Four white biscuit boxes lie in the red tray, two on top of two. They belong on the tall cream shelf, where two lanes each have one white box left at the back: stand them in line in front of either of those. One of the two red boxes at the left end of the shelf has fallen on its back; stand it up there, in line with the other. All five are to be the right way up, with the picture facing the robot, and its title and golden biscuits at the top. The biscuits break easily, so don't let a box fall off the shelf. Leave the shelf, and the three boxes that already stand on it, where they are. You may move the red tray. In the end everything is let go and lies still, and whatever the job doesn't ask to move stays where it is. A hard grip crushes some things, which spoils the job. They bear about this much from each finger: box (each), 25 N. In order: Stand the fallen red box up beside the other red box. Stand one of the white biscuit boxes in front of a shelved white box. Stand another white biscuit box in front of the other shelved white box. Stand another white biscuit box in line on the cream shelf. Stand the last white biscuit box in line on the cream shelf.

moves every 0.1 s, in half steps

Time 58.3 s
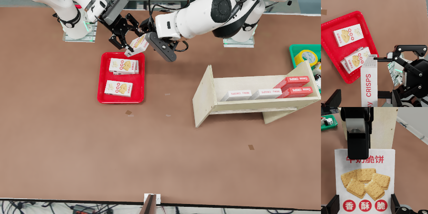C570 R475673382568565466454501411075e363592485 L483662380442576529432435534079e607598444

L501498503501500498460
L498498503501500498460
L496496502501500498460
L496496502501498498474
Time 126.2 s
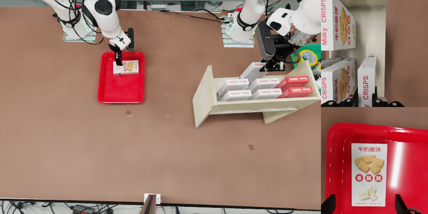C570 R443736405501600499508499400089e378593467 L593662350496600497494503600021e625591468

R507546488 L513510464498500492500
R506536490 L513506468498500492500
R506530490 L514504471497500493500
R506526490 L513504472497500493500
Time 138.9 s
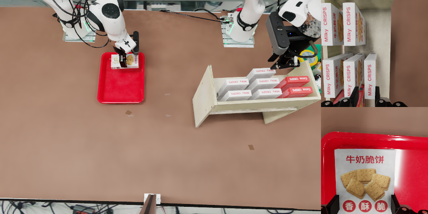C570 R448737403500600499506499400076e379594459 L595648345499600496495504600029e624592463

R508490498
R507490497
R505492496
R501494498
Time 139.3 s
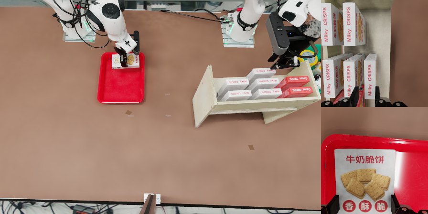C570 R450736403501600500508500400076e379594459 L595648345499600496495504600029e624592463

hold
hold
hold
hold
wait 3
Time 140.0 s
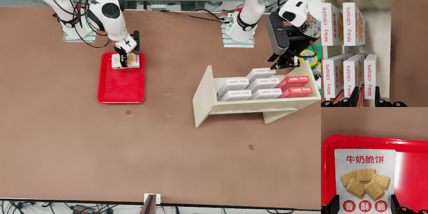C570 R450736403501600500508500400076e379594460 L595648345499600496495504600029e624592463

R501492498499504497500 L481500504503494502540
R505482496498506492500 L460500511507488504540
R508470491495510485500 L432498519512480507540
R510460485493512481500 L409498525519472512537
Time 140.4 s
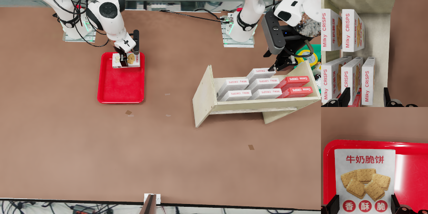C570 R451733403505600502504501400076e379594463 L590648347497600498491502600061e623592463

R505462484490510482500 L412496523520474510524
R503462483488510481500 L409492521521472511512
R503460483489512479500 L407492520521470511500
R506458483490512478500 L402490521523468512500
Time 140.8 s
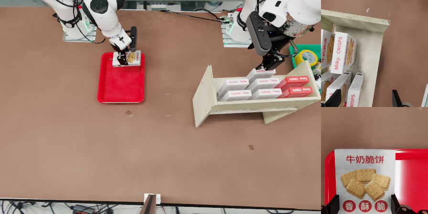C570 R453727401516599499498499400076e377593470 L577648351492600505479494598080e622592460

R504468486492510483500 L424490516520476510500
R505468484491510485500 L421488517520476510500
R507468485490512482500 L416488518521472511500
R511462483490514478500 L405488523523470512500
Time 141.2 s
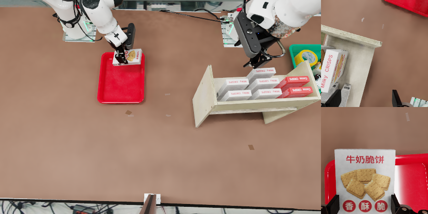C570 R455721399525597496492497400076e376592476 L566648354486598511468485594080e620593456

R504472486492510483500 L423488518520476510500
R502468485492510483500 L420490518521476508500
R502466485492512483500 L416488521522474509500
R506460483492514479500 L404486525524470510500
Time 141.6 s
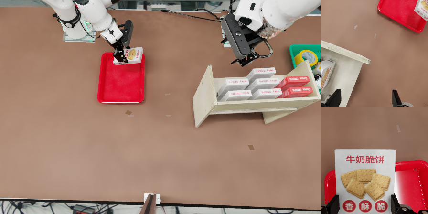C570 R457716397534594492487496401076e374592480 L555648357479597516459477588080e618593453

R502470485493512484500 L425488519519478507500
R500470486493512484500 L422488519521476508500
R502468485492514483500 L416488521521474511500
R503462483491514480500 L404486525523470512500
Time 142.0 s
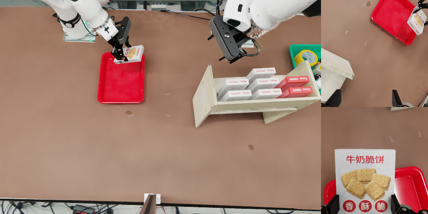C570 R459710396542590488481496402076e371592483 L544647361473594521451468581080e617594451

R500472486492512486500 L424488516518478509500
R500470486493512484500 L419490516518476509500
R501468484495514482500 L411488515520474510500
R502464482494516480500 L399488517521470511500
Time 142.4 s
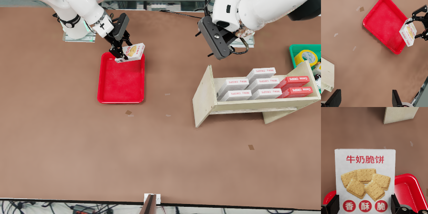C570 R461704394550585483475496403076e369593486 L533647364466591525444459572080e615595450

R498474485495512485500 L419490513516476508500
R498472485495512485500 L416490514518476509500
R498470485493514484500 L411488515519474512500
R502464482493516481500 L401486518520470513500
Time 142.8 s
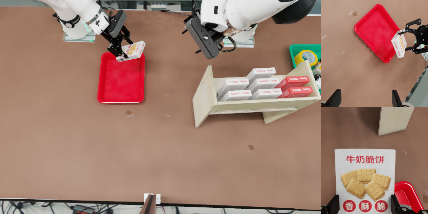C570 R463699392557580479470496405076e366593487 L521646367459587527438452562080e614595449

R497474486494512487500 L420490514518476509500
R498470485497512486500 L420494518518476509500
R500466481496514483500 L415496520520474510500
R505458477496516481500 L404496522521472511500
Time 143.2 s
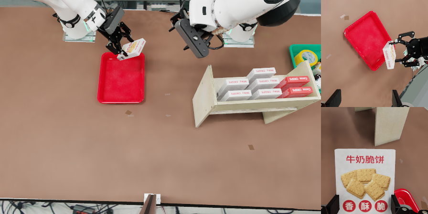C570 R464693391563574474465497406076e364593489 L509646370452583528435445552080e612596448

R504468479495514485500 L423498521518478509500
R510460476497512486500 L424512523516480508500
R518452471497514486500 L422522527516480508500
R524442465496514483500 L413530530516480508500
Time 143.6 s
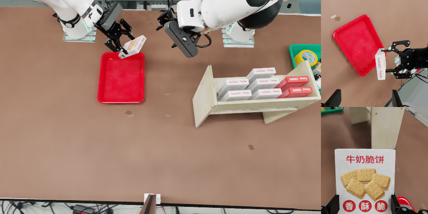C570 R466686389567568470460499408076e362593490 L498647373446580528433440543080e610596447

R519454469496512488500 L429526526516484505500
R522458469498510492500 L439534526512488503500
R522464469499508497500 L450536520511492502500
R522466469501508498500 L453538518508492503500
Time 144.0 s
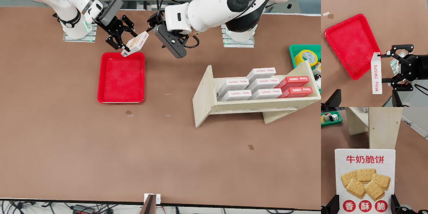C570 R470679387570563467458499409076e362593490 L490653376444578528432438538080e608597447

R519472469502508501500 L456536517508494503500
R514484471502506501500 L464526515508494503500
R511490471502506504500 L470520514508494503500
R510496473502506504500 L474516512508494503500
